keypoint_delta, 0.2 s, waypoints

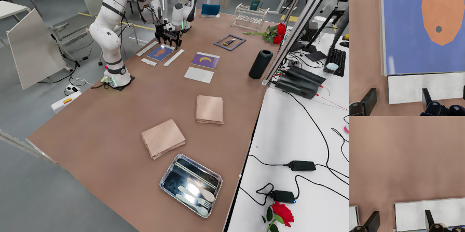R -127 749 1464, 12 99 -9, 83 -15 -54, 67. L -16 751 1391, -14 99 9, -83 -17 54, 67. Camera 767, -1 80 59, 100 1 0

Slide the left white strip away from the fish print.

R500500500533494479467506521 L500500500533507479467493521
